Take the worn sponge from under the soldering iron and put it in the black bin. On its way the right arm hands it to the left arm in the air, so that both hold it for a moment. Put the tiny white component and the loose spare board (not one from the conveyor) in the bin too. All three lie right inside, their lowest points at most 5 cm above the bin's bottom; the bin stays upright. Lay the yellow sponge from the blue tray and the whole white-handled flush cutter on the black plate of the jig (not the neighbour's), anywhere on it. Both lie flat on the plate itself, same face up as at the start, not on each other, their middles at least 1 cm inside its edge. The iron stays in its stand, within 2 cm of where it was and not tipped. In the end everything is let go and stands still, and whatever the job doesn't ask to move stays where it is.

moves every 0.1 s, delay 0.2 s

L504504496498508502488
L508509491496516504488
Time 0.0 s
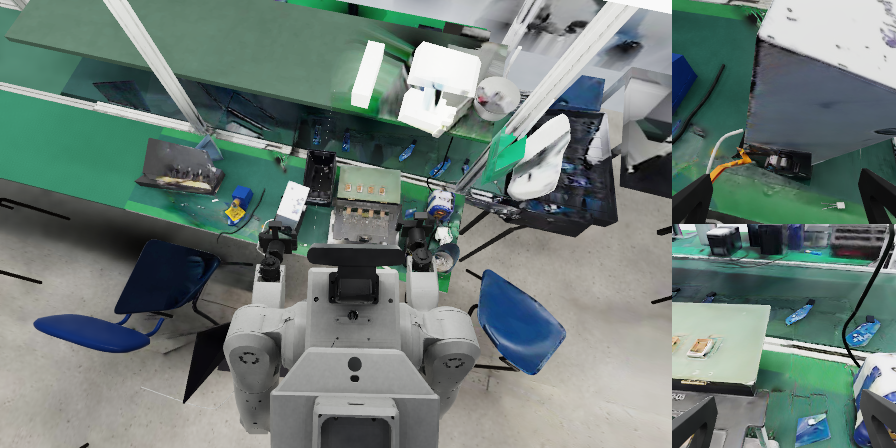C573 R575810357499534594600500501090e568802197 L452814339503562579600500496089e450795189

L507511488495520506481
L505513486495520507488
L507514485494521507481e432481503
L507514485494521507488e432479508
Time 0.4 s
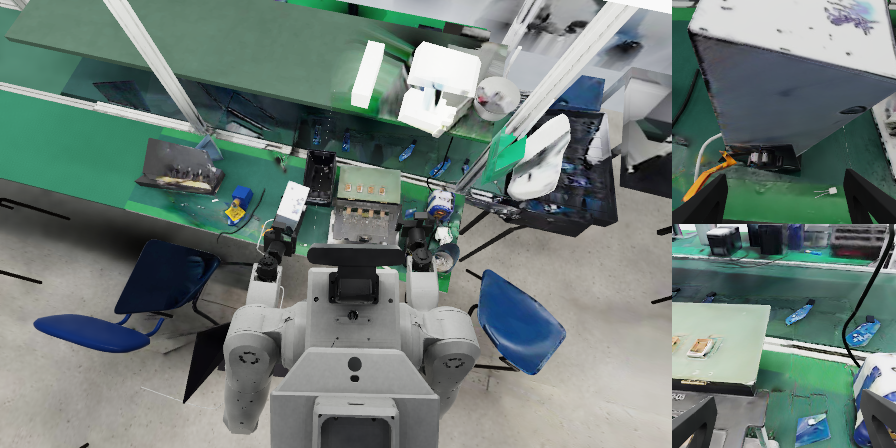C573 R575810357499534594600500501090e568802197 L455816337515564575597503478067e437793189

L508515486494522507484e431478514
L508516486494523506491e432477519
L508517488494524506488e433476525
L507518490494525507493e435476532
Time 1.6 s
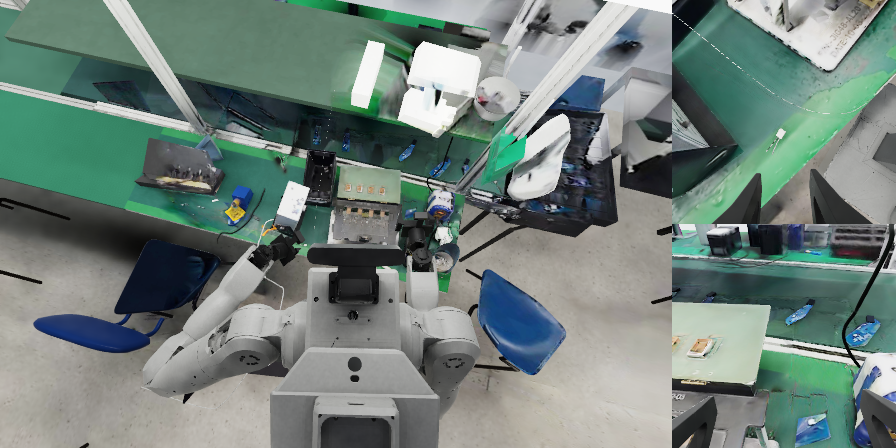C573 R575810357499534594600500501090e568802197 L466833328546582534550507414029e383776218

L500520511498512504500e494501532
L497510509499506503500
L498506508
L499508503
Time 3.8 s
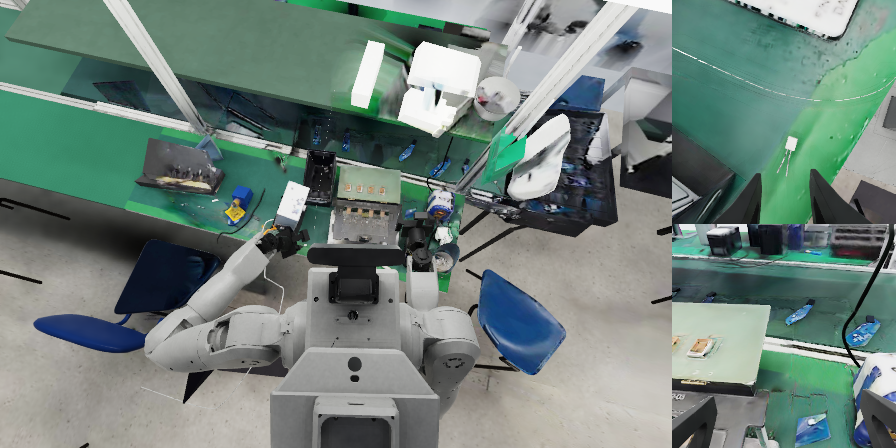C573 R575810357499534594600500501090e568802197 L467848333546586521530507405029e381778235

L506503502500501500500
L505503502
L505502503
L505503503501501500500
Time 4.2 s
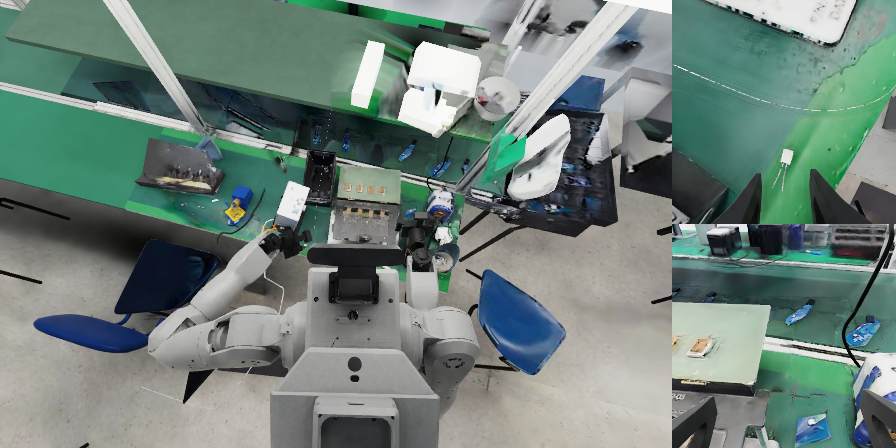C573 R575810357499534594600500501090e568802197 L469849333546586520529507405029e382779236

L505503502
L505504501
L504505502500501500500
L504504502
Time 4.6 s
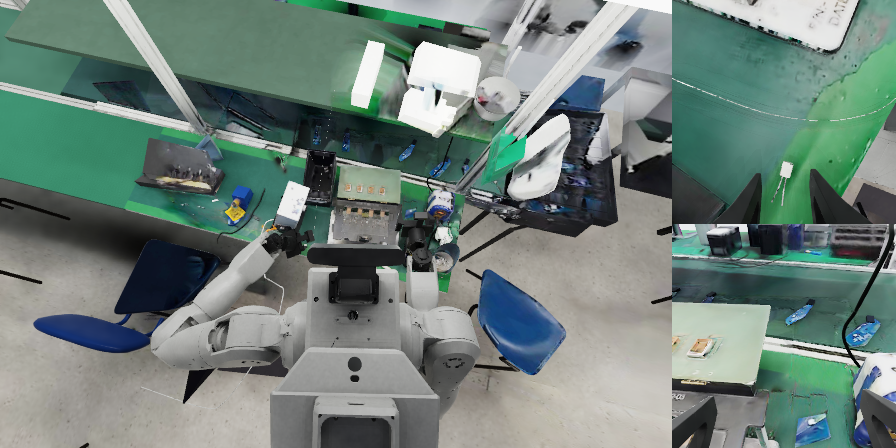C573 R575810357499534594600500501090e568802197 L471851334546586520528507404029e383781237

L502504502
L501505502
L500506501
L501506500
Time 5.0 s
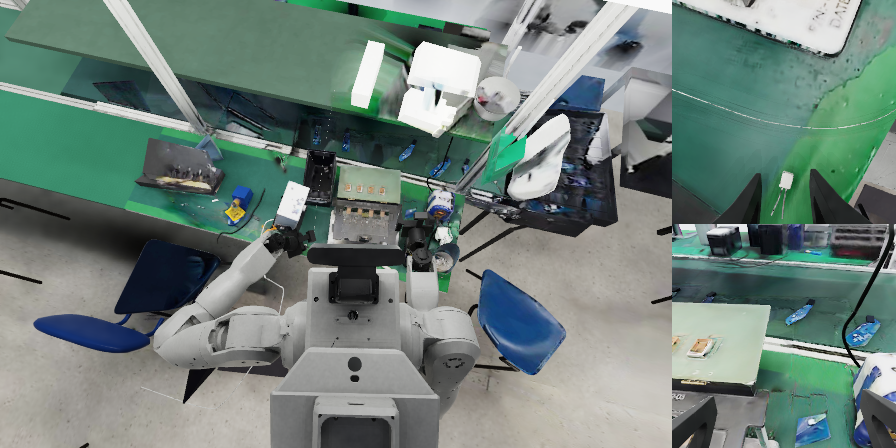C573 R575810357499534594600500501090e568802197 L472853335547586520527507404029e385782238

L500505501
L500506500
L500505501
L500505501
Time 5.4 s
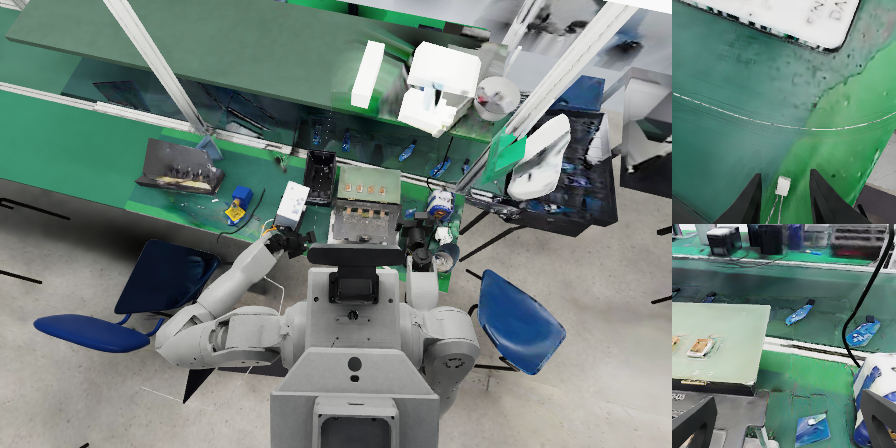C573 R575810357499534594600500501090e568802197 L472855334547586519527507404029e385783238

L500506501
L500500500
hold
hold
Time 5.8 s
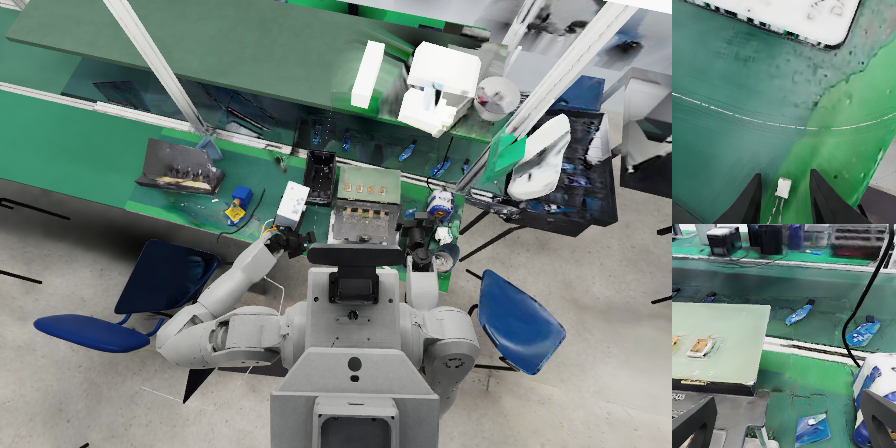C573 R575810357499534594600500501090e568802197 L472856334547586518526506404029e386783238

hold
L500500500499500500470
L500500500500500500470
L501500500500500500485
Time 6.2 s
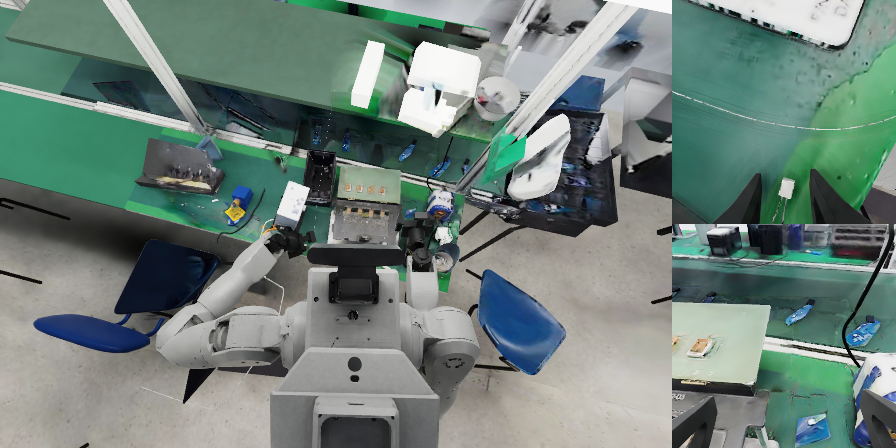C573 R575810357499534594600500501090e568802197 L472856335547586519527507404022e386783238

L500501499499500500493
L500500500500501500493
L500500499500501500493
L500496499
L500492499
L499485500
L500478501
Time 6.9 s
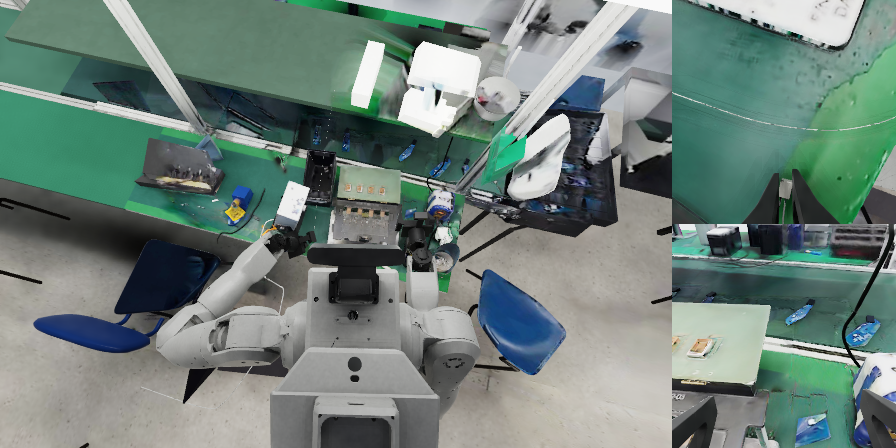C573 R575810357499534594600500501090e568802197 L472856335547586519526507404008e386783238

L499485501
L496494502
L498499500
L498500500
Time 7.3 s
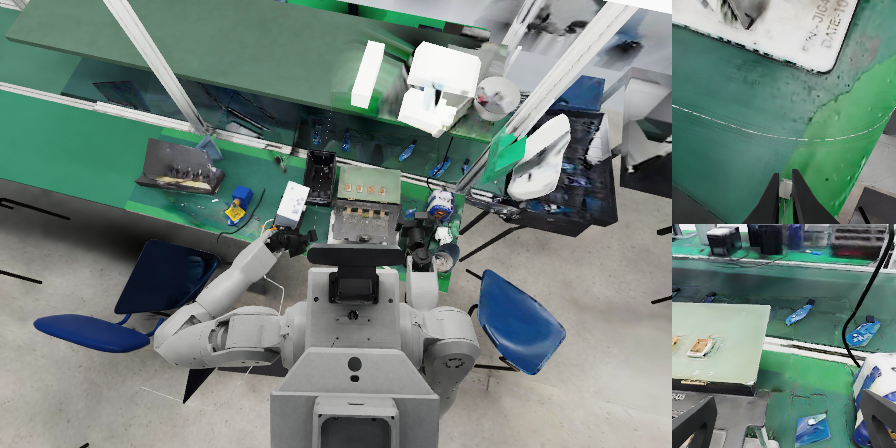C573 R575810357499534594600500501090e568802197 L474849335548586519526507404008e385782238

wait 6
L507491496499501499493
L515481491498502498493
L522474488498503497493
L525472487498503497493
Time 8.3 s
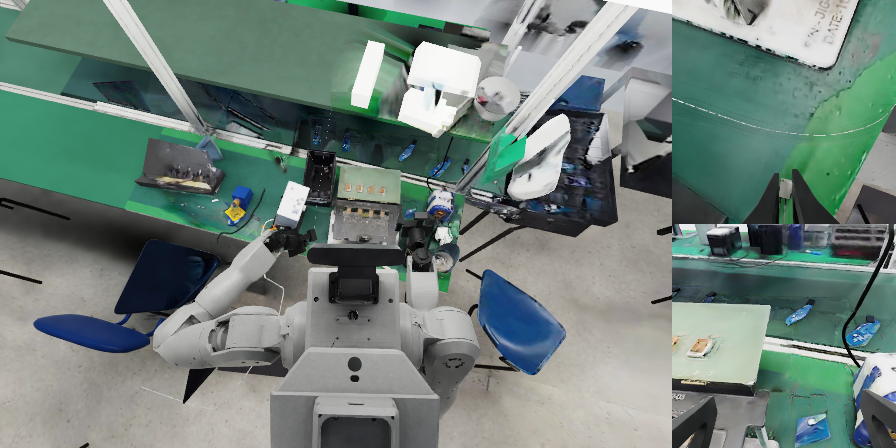C573 R575810357499534594600500501090e568802197 L474848334548586518526506404008e384782239

L524472490498503498493
L523470494499503498493
L523469502500504498493
L524469506500504499493
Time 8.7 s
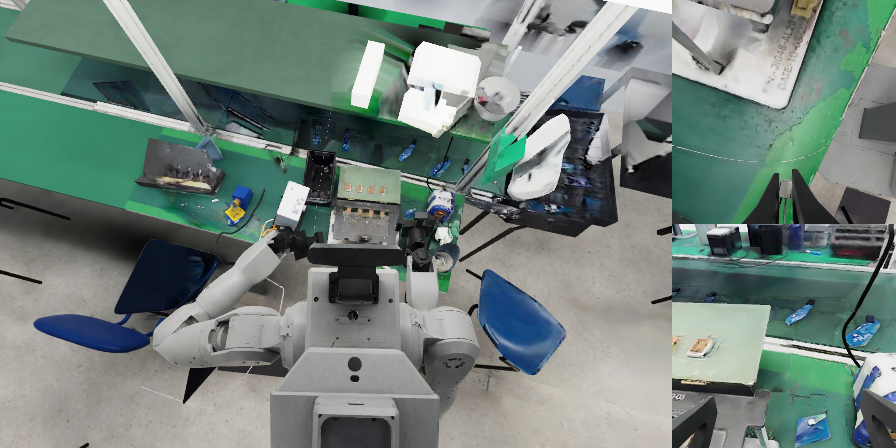C573 R575810357499534594600500501090e568802197 L483838328551585512522501402008e384782240

Re506500500 L523470515501504500493
Re507500500 L522469521502504500493
L522470525502504500493
L521470526502504501493
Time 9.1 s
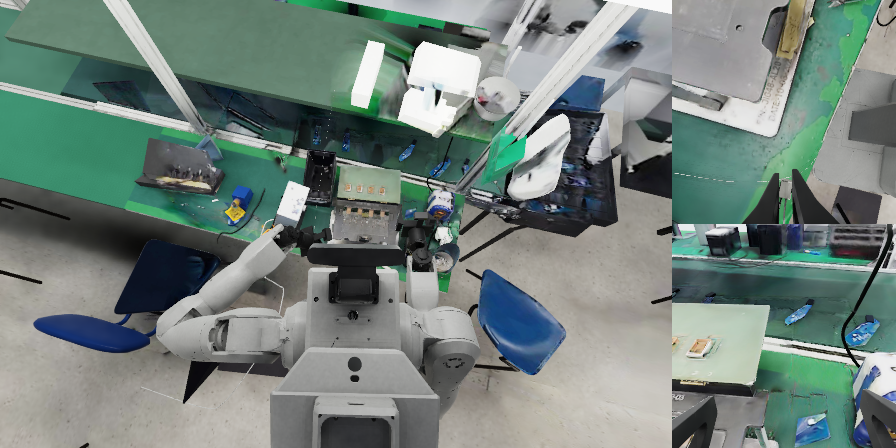C573 R575810357499534594600500501090e569802197 L491827330551586507516499401008e386783250

L519472528501504501493
L518473532501504501493e517506542
L514477536501503502493e518504543
L513479537501503502493
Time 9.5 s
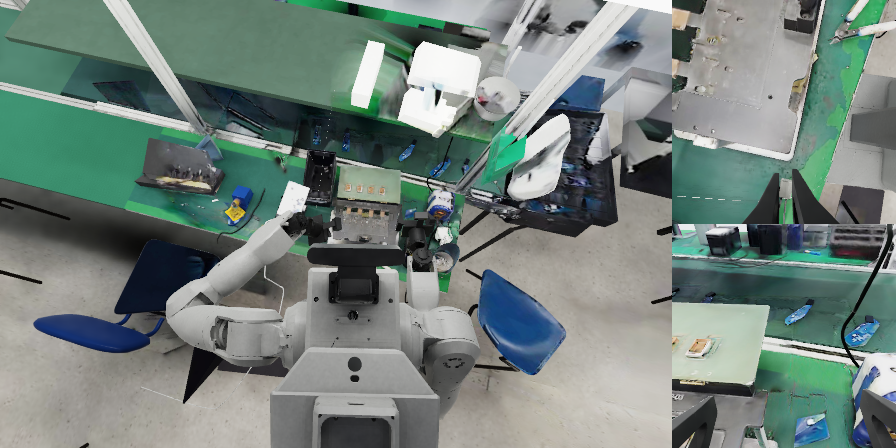C573 R575810357499534594600500501090e569801197 L498818336550587503510498401008e390784263

L510483537500504502493
L506484541500503503493
L503486544500502504493
L503487542500503504493
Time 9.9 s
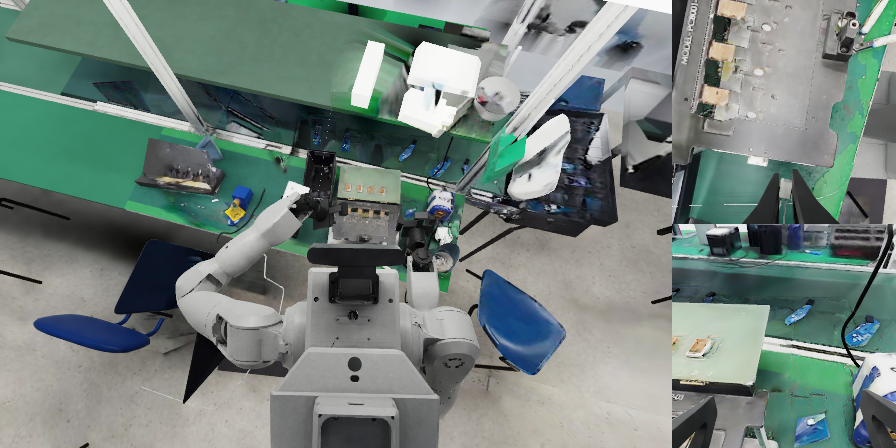C573 R575810357499534594600500501090e570801197 L502812348547588499505497400008e395784279

L502489541500503503493e518493536
L501491541499502503493e518493533
L502494539499503503493
L499496539499503504493
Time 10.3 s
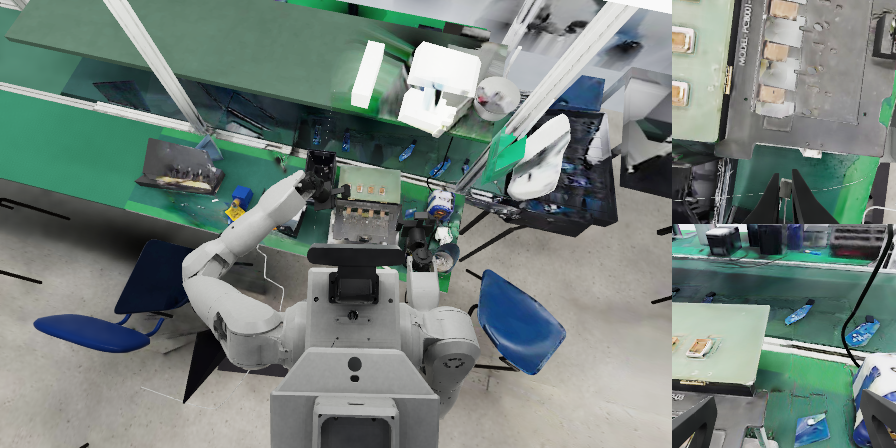C573 R575810357499534594600500501090e570801197 L501809363541591496503494400008e400780294

L497495540500503504493
L494498540500503504493
R507498490499499501500 L492501539500503504493
R514495479498498503500 L492504536499503504493
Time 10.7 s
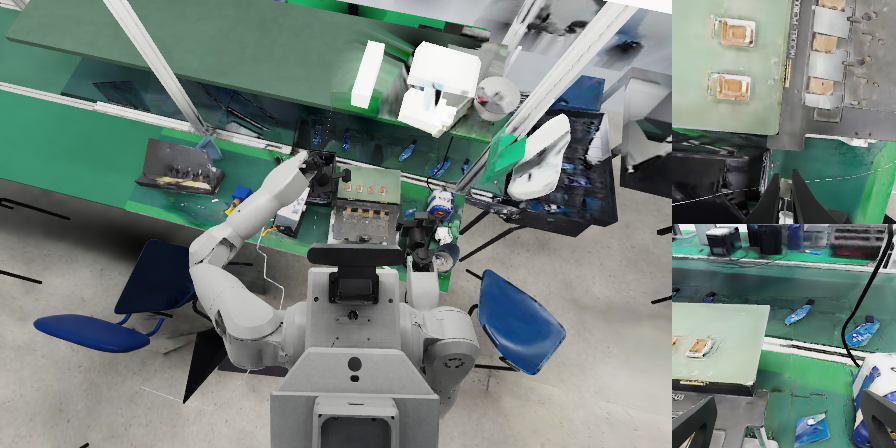C573 R575810357499534594600500501090e570801197 L500809377536593492499492400007e406775305

R521495471497498503500 L491505535499503504493e509480526
R521496469497498502500 L491505535499503503493e509479526
R519495469497498503500 L488503538499502504493
R520495469497498503500 L488502539500502504493
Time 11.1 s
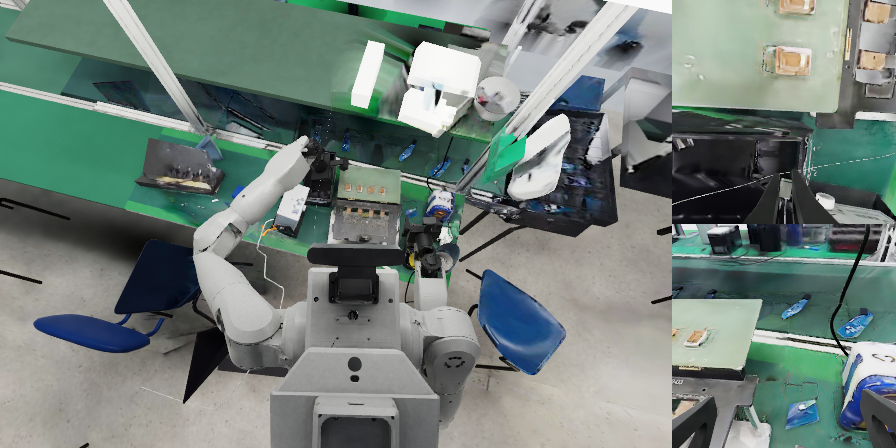C573 R581808348496536593600505503090e573797190 L496814390529595486495487401007e411769315

R519495469496498503495 L492508534500503503493
R519495469496497503495 L494515529499503503493e517486520
R519494469497497503500 L496524522499502503493e517490516
R519495469497498503500 L496528518
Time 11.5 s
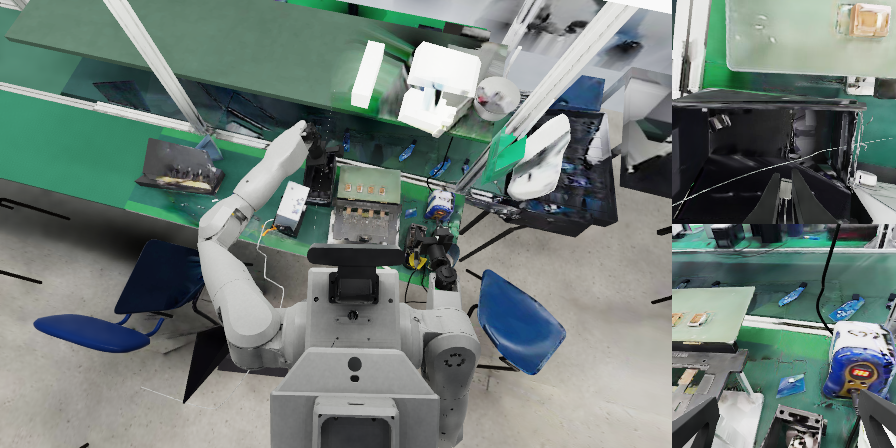C573 R588805338492539592599509505086e576791181 L491816404524596486494488401007e416765322

R518496469497498503500e492482478 L500528513
R519495469497498503500e487484480 L503534505
R518500468497500505494 L505538499
R514505467498499507494 L505540498
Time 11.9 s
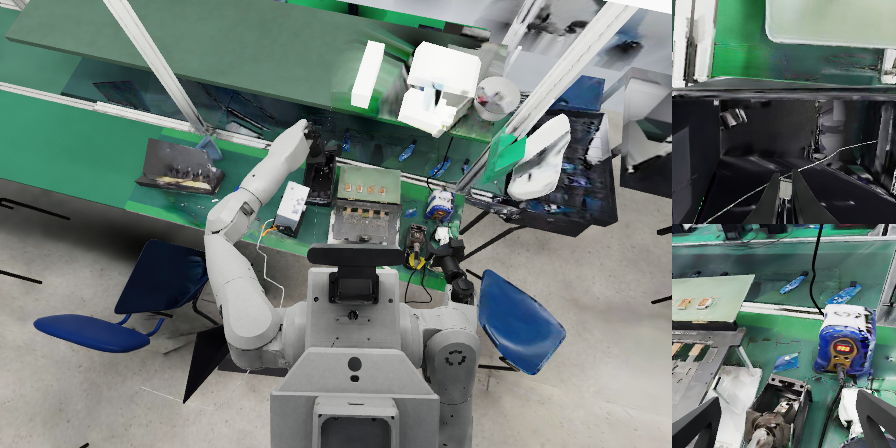C573 R596803326486542590599514509084e578783171 L488827410522597486494487401007e421764325

R511515467500500509491e471486483 L504538497
R509520468501501511495e462491488 L504536498
R505529470501504513492 L504521499499501500514
R502530473503504513494 L504508499499501500513
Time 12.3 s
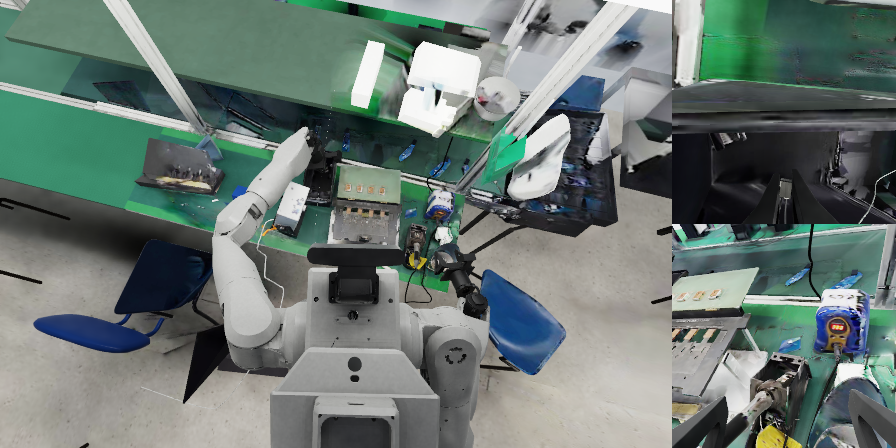C573 R600804314479540589596523512074e572777164 L489841411522596486494487401007e426768324

R501530474503503511491 L504500500500501500511
R501532474501502511495 L504499500
R498532478500503508494e476498500 L503488500
R496533481499503506500e477500502 L503478500
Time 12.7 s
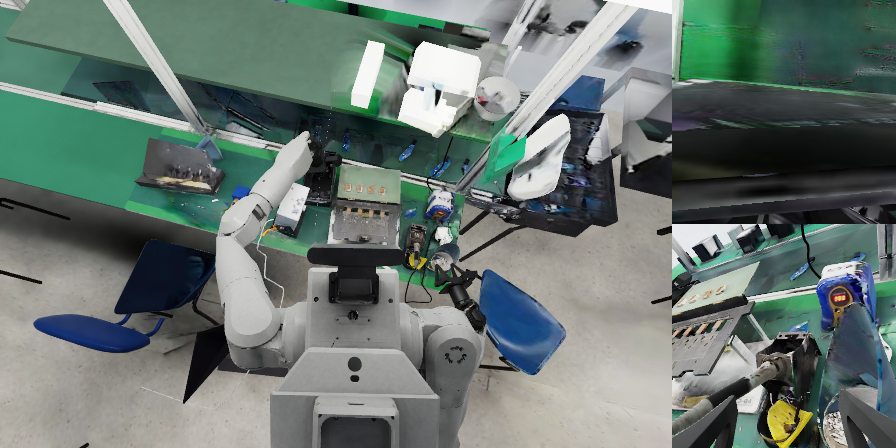C573 R600814305476532592592539511062e561775162 L488846410521596484494485401019e429770324

R491535487497504502500 L502469501
R490536492494504498500 L500466503
R488534496493504495500 L493467503
R488532498493503493500 L494469502
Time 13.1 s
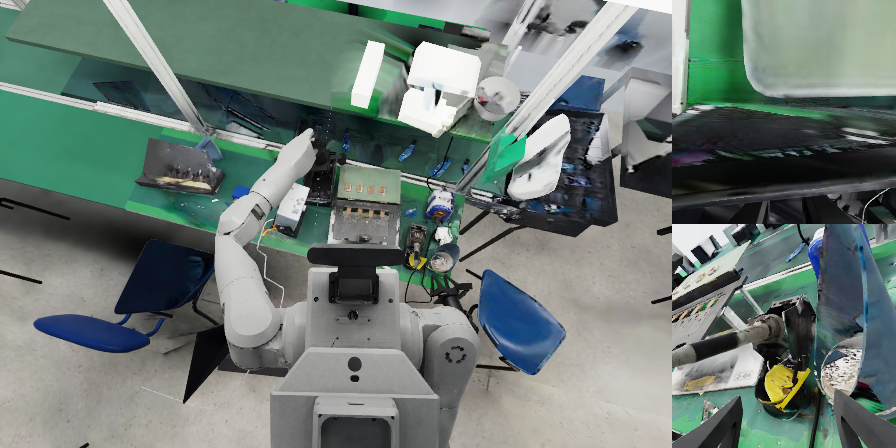C573 R598828298477533592589545506057e554774162 L493838408522596484490485402019e427768325

R491521499495502496500e502498498 L497481501e488487505
R490512505500503498500e503499499 L499482502e490486505
R488510508502502498500 L497480502
R486511508502502498500 L498479502
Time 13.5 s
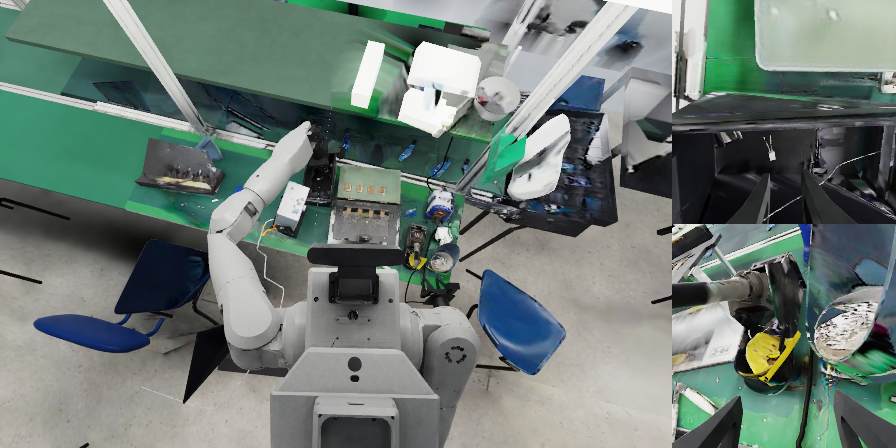C573 R593838298484541590592539499057e550774163 L492828409522596484491485401019e423764326

R491509503 L498486502
R494503506e510500498 L498490502
R495503507501501500500e517500497 L498491500
R495503507 L498491500e492489504
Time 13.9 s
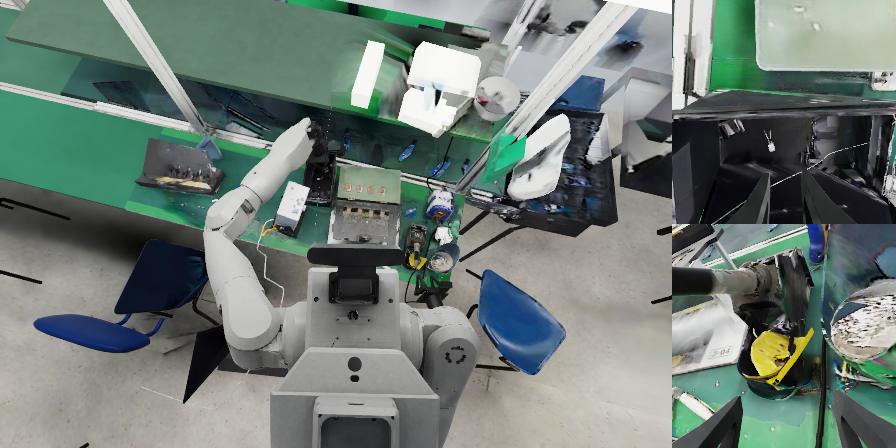C573 R589841301487540591593537497057e550775163 L492823409522596484491486401019e420761327

R497503506 L498492501e492488504
R496503505501501500500 L496490504
R495502507e511501500 L497490503
R495503506e515501499 L498491501
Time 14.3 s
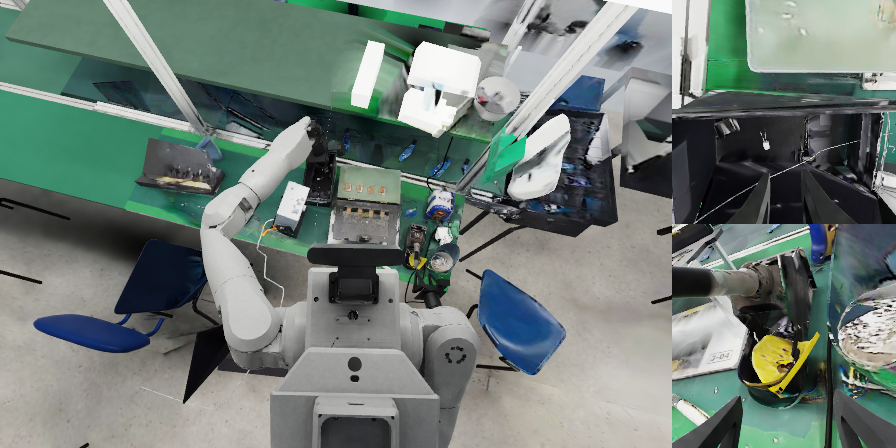C573 R587842303487539591593537498057e554775163 L492820408522596483491485402019e419758328

R496502504 L499494501
R503500501 L499496501
L499498501e496494502
Le497494502
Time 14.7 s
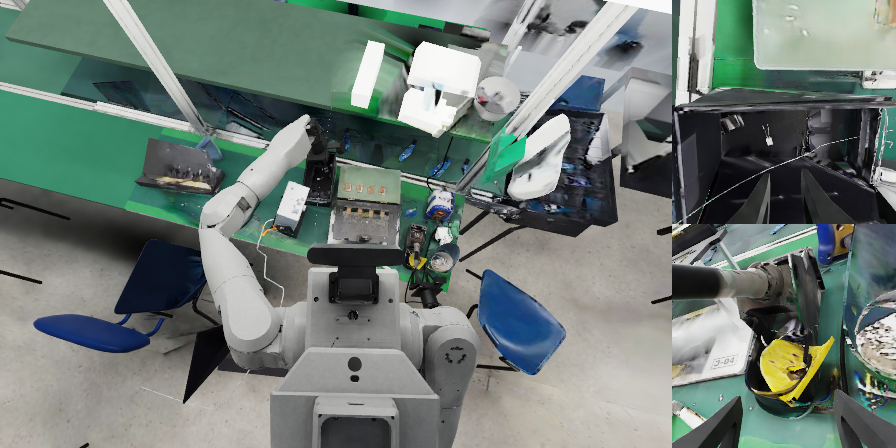C573 R585843305487538592593537497057e557776163 L491818409522596484491486401019e418757329

L497497502
L498499501
L499500500
hold
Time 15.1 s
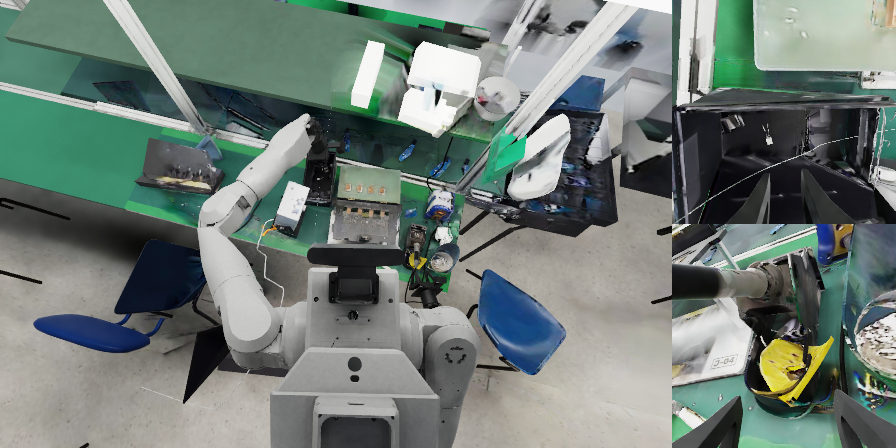C573 R585843305487538592593537497057e557776163 L491817409522596484491486401019e417756329

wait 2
R499503506501504498500
R497506512501508496500
R494508516501508496500
R491506518501507498500e503509508
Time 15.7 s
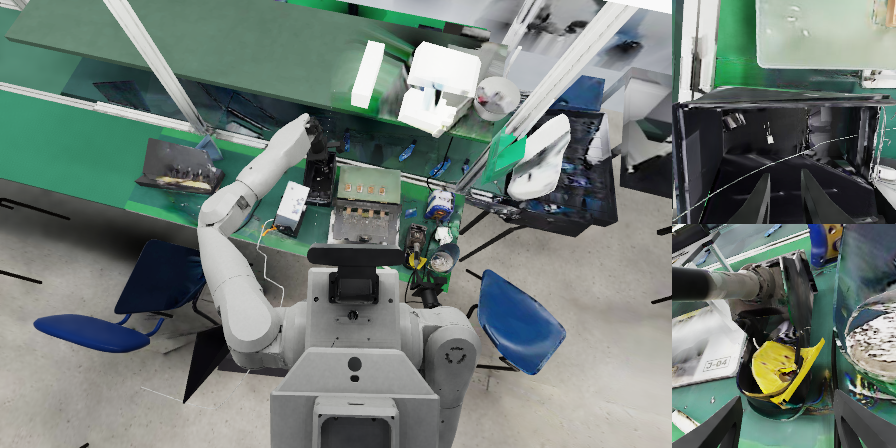C573 R587844306492538592594534494057e557776164 L491817409522596484491486401019e417755329

R497505517500504498500e519509506
R498505517
R503505516
R500505517e517511510
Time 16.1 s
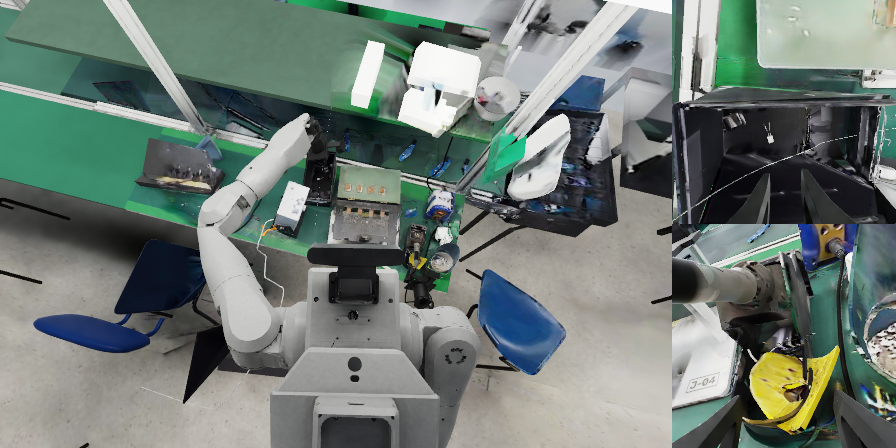C573 R584846312501538593594532486057e556780167 L491817409522596484491486401019e417755329

R499502510500500500495e515506505
R499501504500498500495
R501499501501500500492
R499500501500500500492
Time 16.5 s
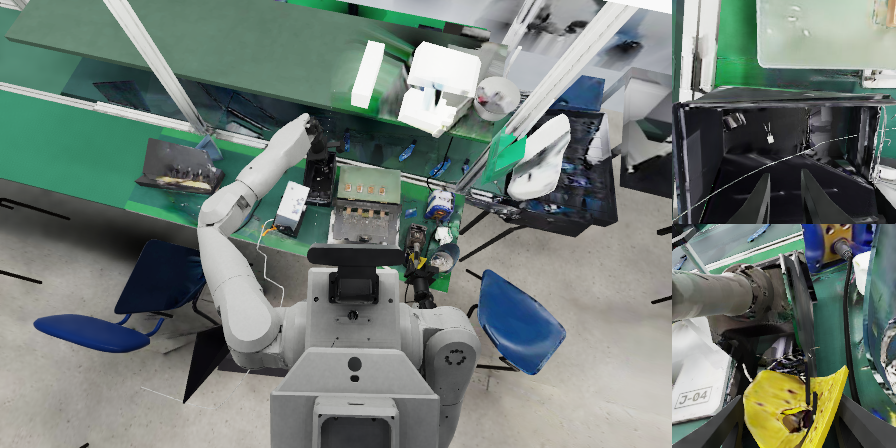C573 R584848317501538593594532487053e560783170 L491817409522596484491486401019e417755329

R499501500500500500492
R499500500500500500492
R499500500500500500492
R499500500500500500492
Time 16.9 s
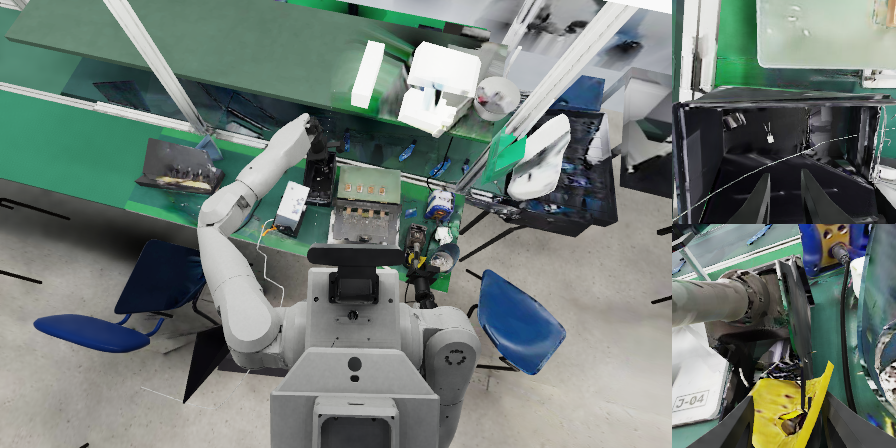C573 R585848318501537593594531487040e561783170 L491817409522596484491486401019e417755329

R500500500500500500492
R500500500500500500492
R500500500500500500492
R500500500500500500492
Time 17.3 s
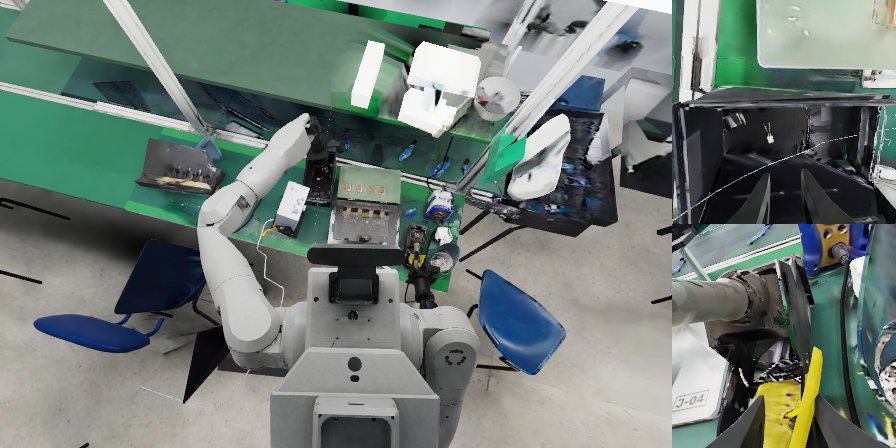C573 R585848318501537593594531487027e561783170 L491817409522596484491486401019e417755329

R500500500500500500492
R500500500500500500492
R500500500500500500493
R500500500500500500493
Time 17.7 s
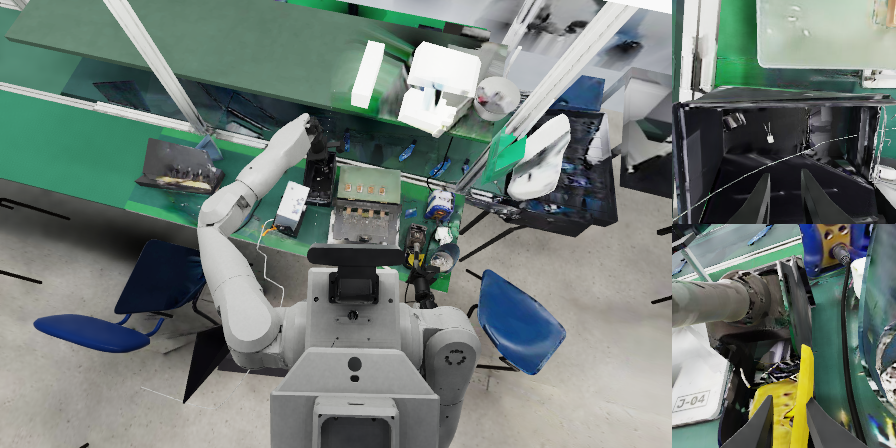C573 R585848318501537593594531487018e561783170 L491817409522596484491486401019e417755329

R500500500500500500495
R500500500500500500506
R500495494500496500500
R500489488500493500500
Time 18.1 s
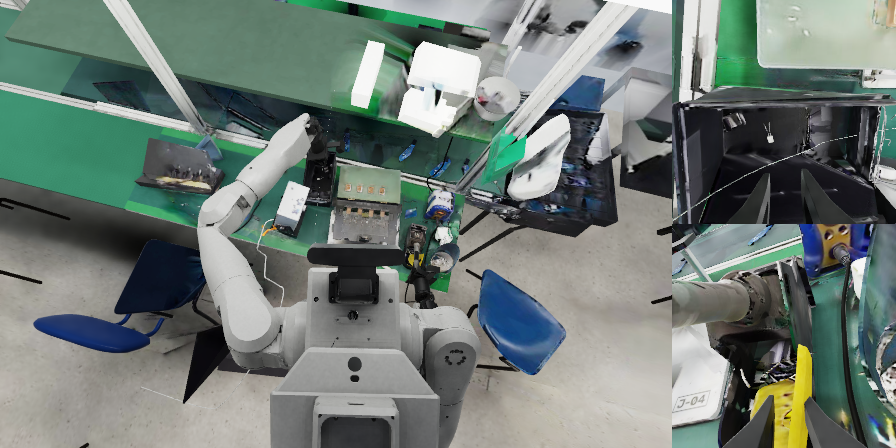C573 R585847318501537593594531487017e562783170 L491817409522596484491486401019e417755329

R503489482500492500500
R507491480501494499500
R506492483501496499506
R502493490
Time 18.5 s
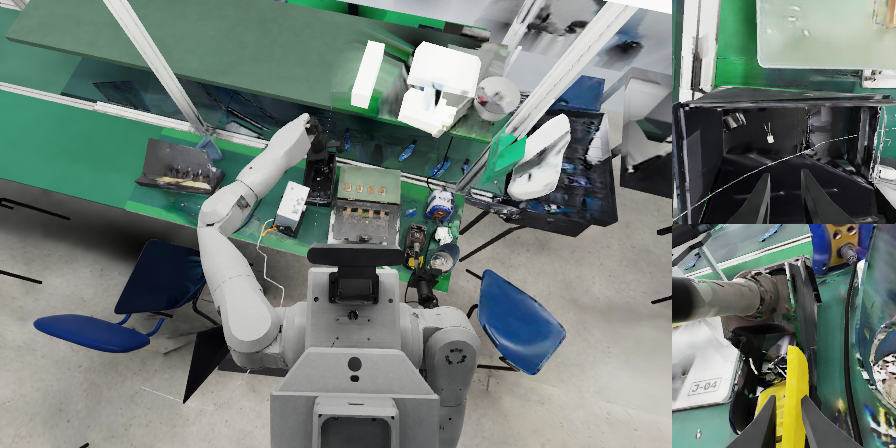C573 R585845313494537593595532493014e565780167 L491817409522596484491486401019e417755329

R502494493501498500500
R502494493
R504494493502498500500
R503494493
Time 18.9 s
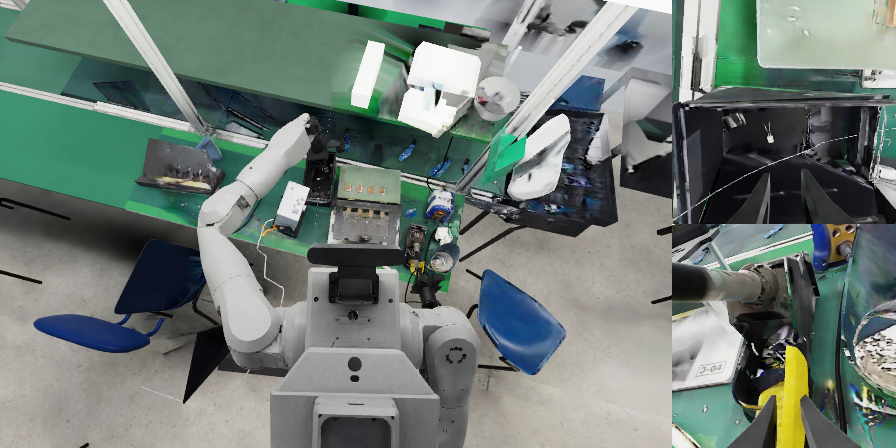C573 R586844308491537593595532496014e567776163 L491817409522596484491486401019e417755329

R503496493501498500500e494496496
R502496493e492497497
R502496494501499500500
R499497496
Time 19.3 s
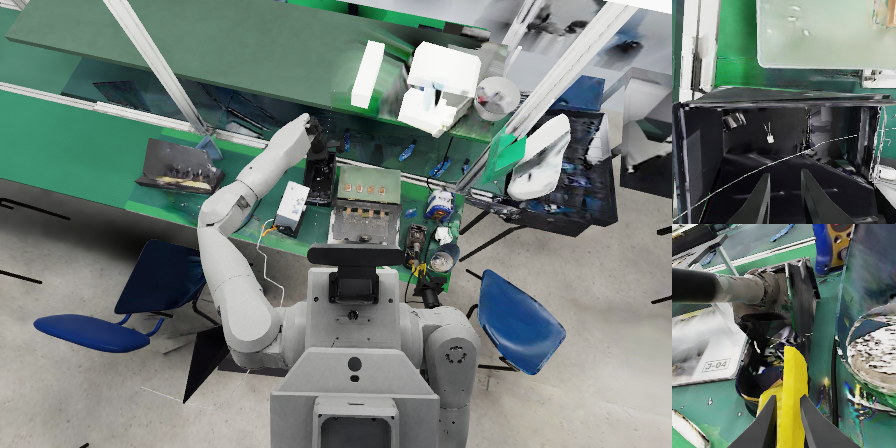C573 R588842306489535593595532499013e568774161 L491817409522596484491486401019e417755329

R500498498
R500498500
R500498501
R500498501
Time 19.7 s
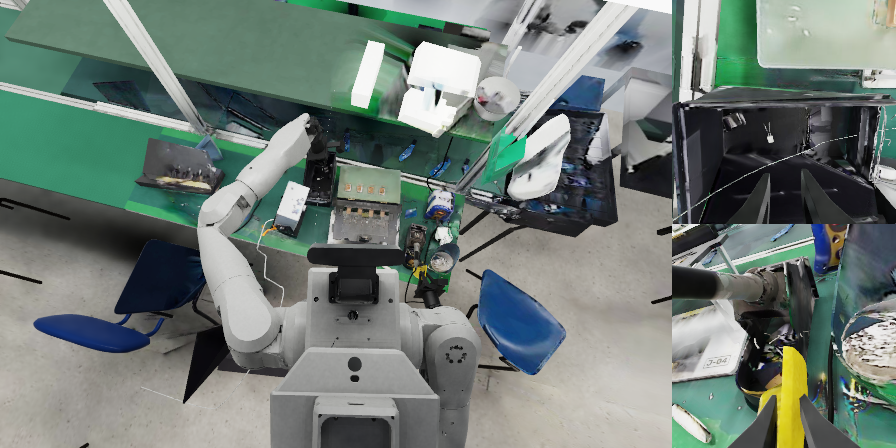C573 R587842304488535593595532500013e568773160 L491817409522596484491486401019e417756329

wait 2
R507489498501496500500 L506494490499496494508
R514479495502492500500 L513487481497492488508
R519472495501490499500 L515485472496490484512
R516471496499490500500e508496497 L513491470496489484509
R509469500499490501500e497501500 L514493467494489484513
R508468502499493501500 L515494466494490485509
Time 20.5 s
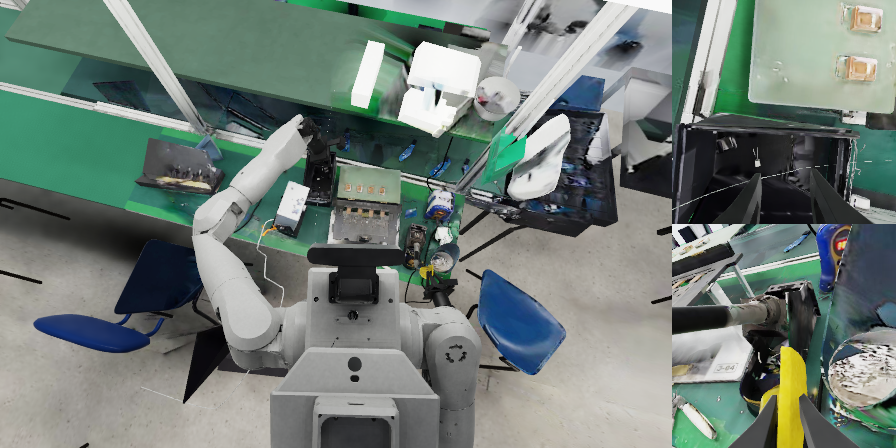C573 R593833303478533592594532511013e574770159 L497808404541590486500485401031e412759324

R502467505499492503500 L516493467494490485511
R503465505498491503500e502507506 L517491466493489484508
R500466508497491505506e496514511 L515492466492489485509
R495468511497494508500 L516494464490489486506
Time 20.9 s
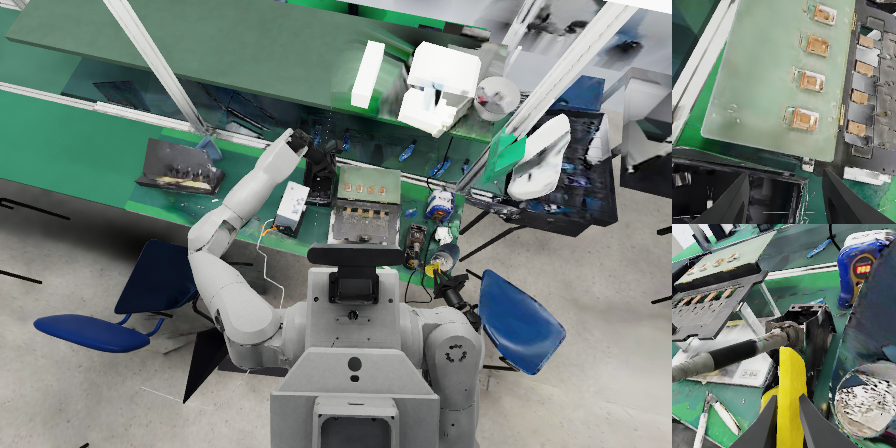C573 R595820303465535587591535522013e576770159 L503803393562578488511476404046e406769312

R486467516498493511500 L516496462488488486507
R487469516497493511500e499522520 L516495462488488487500e500528460
R486471517496493511500e495527525 L516495462487487487500e485511467
R484470520497495512500 L516495459486489487500
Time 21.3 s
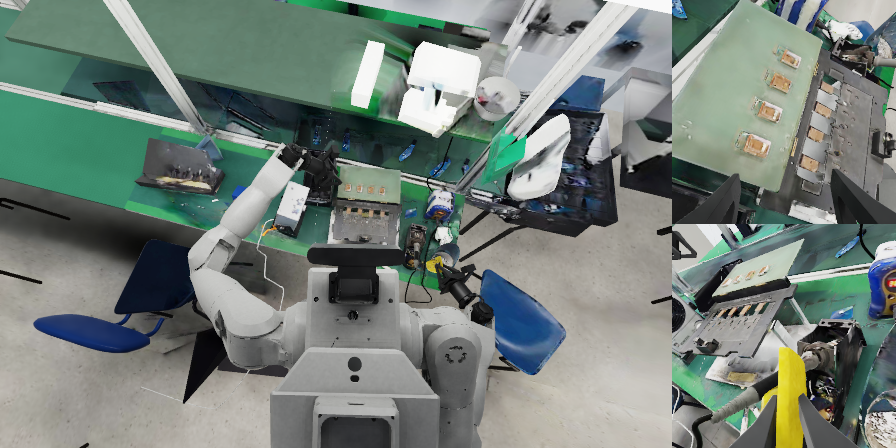C573 R593808306452534581583548529012e577775163 L507797383577564492522462410056e404779299

R478474518496494513500 L510496463485489490500
R477477518496493513500 L504491469485487490500e475495474
R473483517496493512500 L506494466484488490500e483502470
R471487517496494511500 L509495464483489490500
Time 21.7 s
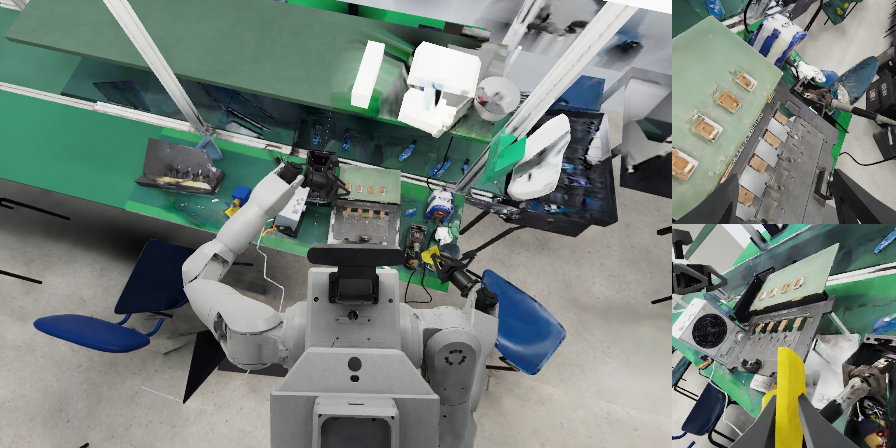C573 R586798313440529575571563532012e578784172 L513794371587549495528443423057e399782289

R468491517497495511500 L511499463484490490500
R469494516497495511500e512509514 L512500464484489490500e495510464
R468496515496495511500e516506513 L515495463483489489500e490503467
R469498512496493509500 L512494463484490490500
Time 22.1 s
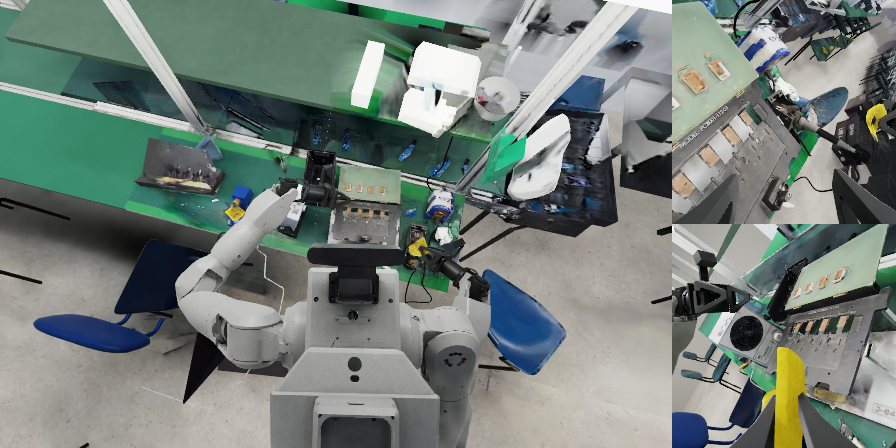C573 R574793319430522568556576534012e579790179 L515791360593537501531425442057e395784277

R471499513496495509500 L506494470486489491500
R468498515496495511500e522505516 L508495470486488490500e487496471
R468497514496494510500e526505517 L511498466485489490500e487495471
R472499513496494508500 L510499465486490492500
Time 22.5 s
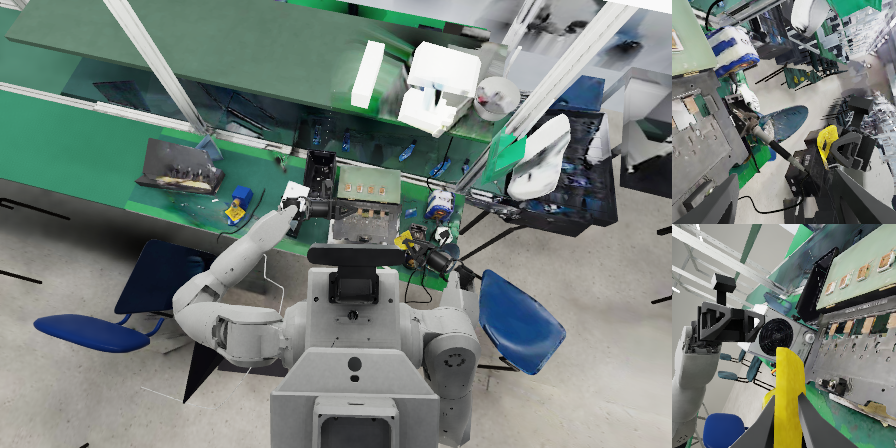C573 R560791324423513562541585533012e583793184 L520787348597524510526410465057e393787265

R475498512497495508500 L510499474489489492500
R477497511497496508500e513506516 L513503473491492493500
R483499509498497506500e520501513 L513504477493494494500
R491501505499498502500 L509501485496496495500
